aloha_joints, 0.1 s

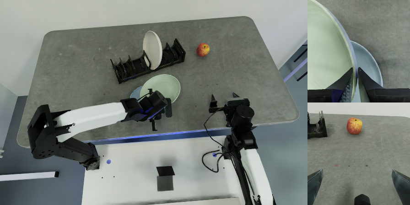R joints -1 2 1 -14 -2 -1, 237 -301 101, 96 1 -29, 2 -100 1, 94. L joints -67 82 55 -32 -18 33, 191 4 110, 46 -34 -82, -87 -1 -48, 6. Camera -157 38 831, 46 -2 -89, -7 -100 -1
[-1.164, 1.427, 0.958, -0.551, -0.308, 0.574, 0.06, -0.010, 0.037, 0.014, -0.236, -0.028, -0.017, 1.00]

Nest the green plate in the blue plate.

[-1.146, 1.364, 0.890, -0.571, -0.317, 0.692, 0.00, -0.010, 0.037, 0.014, -0.236, -0.028, -0.017, 1.00]
